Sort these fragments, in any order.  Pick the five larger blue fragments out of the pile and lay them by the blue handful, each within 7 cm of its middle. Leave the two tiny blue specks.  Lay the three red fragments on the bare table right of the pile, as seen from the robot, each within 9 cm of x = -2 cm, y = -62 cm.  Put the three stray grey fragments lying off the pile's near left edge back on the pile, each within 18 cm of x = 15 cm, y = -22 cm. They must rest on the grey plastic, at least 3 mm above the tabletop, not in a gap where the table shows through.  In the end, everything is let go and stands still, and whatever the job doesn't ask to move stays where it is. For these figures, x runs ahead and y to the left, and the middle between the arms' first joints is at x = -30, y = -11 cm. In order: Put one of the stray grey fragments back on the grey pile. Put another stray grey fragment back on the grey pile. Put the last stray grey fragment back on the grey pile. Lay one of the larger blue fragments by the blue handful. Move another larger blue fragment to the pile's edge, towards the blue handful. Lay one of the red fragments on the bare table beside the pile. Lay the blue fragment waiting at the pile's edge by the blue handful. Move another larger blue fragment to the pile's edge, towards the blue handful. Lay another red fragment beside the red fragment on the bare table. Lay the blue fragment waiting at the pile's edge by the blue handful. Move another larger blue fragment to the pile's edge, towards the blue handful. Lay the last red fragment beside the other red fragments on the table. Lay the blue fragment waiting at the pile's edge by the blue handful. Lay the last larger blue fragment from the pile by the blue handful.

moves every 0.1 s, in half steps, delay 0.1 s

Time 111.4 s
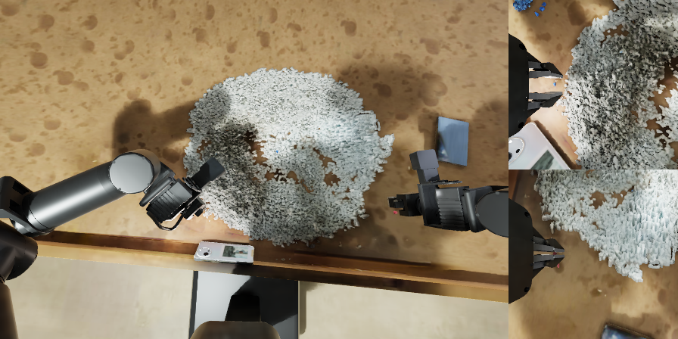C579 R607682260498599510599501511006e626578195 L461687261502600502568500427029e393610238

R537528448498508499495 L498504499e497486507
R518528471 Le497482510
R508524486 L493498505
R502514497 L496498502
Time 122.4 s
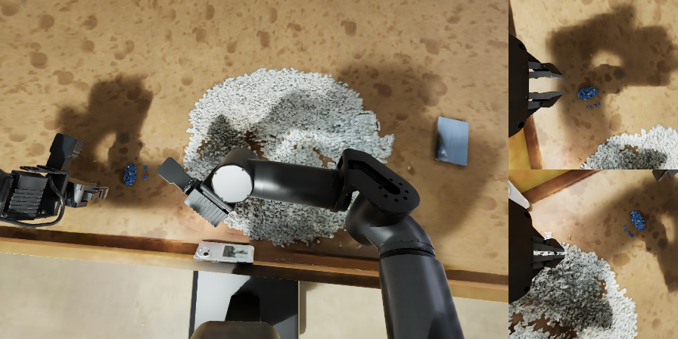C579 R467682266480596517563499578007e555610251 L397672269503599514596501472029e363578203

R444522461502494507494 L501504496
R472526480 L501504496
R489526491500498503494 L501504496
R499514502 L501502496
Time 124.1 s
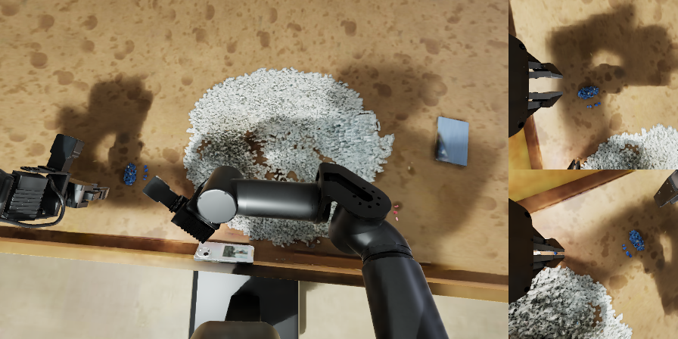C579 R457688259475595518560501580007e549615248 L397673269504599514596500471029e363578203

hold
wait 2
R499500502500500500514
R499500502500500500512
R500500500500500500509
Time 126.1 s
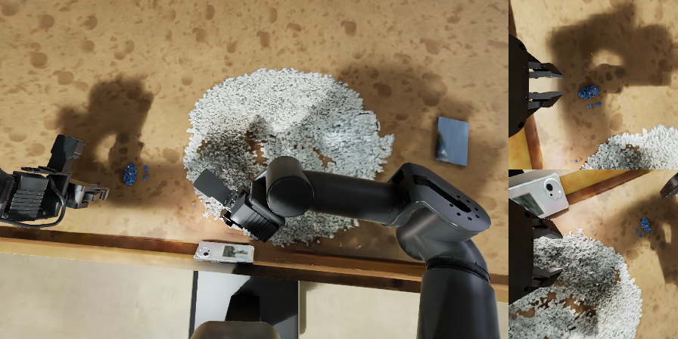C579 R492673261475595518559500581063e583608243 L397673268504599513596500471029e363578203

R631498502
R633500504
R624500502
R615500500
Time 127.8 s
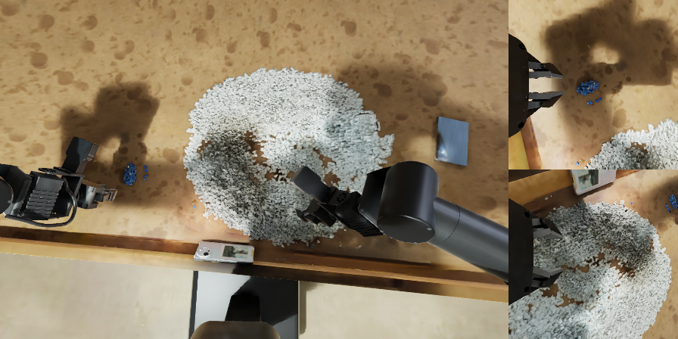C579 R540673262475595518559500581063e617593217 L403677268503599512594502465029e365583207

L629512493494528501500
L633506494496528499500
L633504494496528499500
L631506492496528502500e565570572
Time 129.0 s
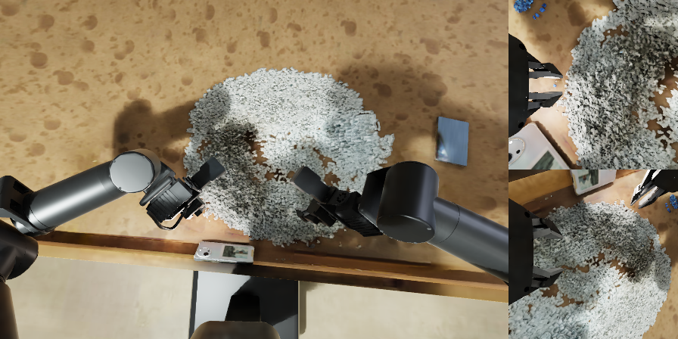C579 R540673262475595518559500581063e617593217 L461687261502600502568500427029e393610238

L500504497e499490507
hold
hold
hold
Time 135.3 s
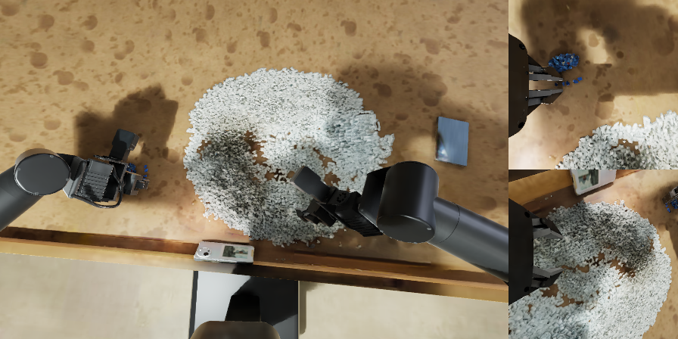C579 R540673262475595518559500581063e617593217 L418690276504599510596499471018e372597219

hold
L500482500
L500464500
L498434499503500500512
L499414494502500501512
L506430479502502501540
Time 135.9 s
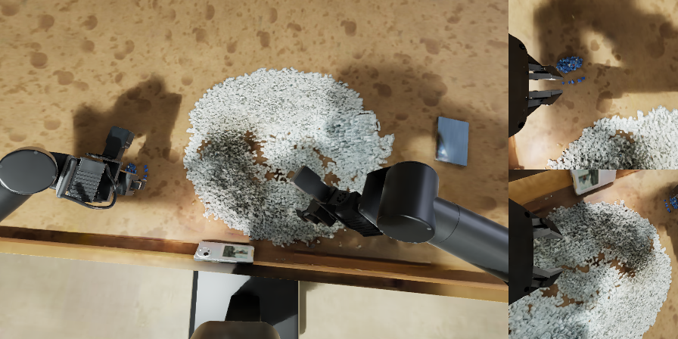C579 R540673262475595518559500581063e617593217 L419680275504600509596499471024e370594218

L515456466503502500537
L513480462500500500525
L508496468500500500508
L503502480
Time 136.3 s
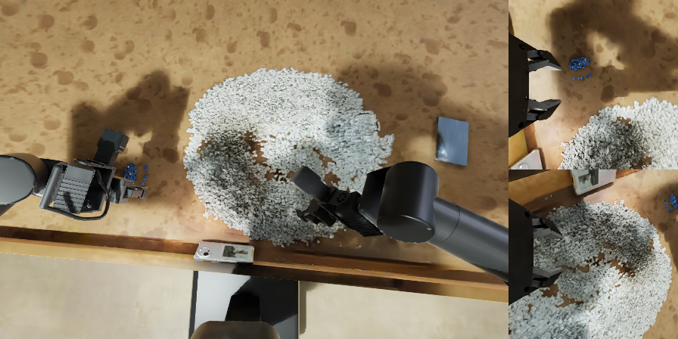C579 R540673262475595518559500581063e617593217 L421672270504599510596499471062e368589214

L499502489
L498502496
L500502497
L500502497
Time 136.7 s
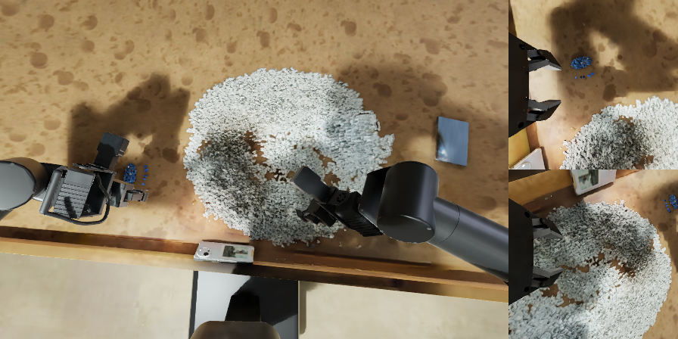C579 R540673262475595518559500581063e617593217 L422672268504599510596499471063e367588213

L500502497
L500502497
L500502497
L500502497
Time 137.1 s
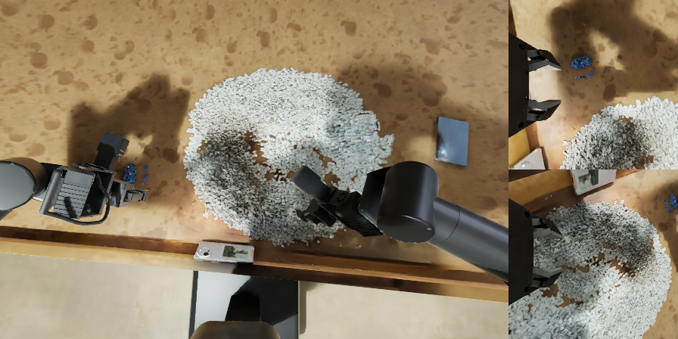C579 R540673262475595518559500581063e617593217 L422672268504599510596499471063e367588213

L500502497
hold
hold
hold
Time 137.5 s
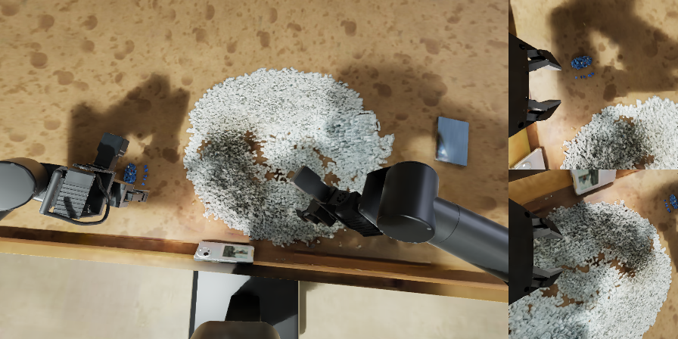C579 R540673262475595518559500581063e617593217 L422672268504599510596499471063e367588213

hold
hold
hold
hold
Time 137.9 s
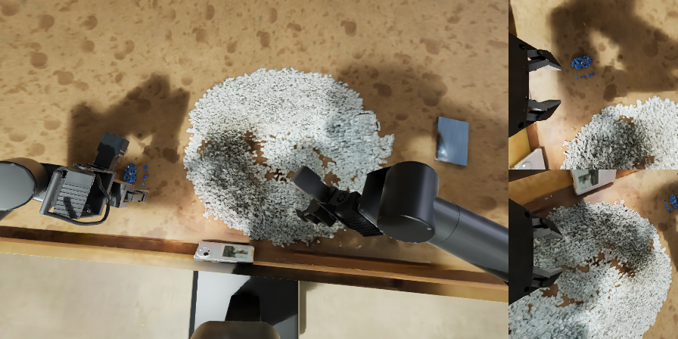C579 R540673262475595518559500581063e617593217 L422672268504599510596499471063e367588213

done
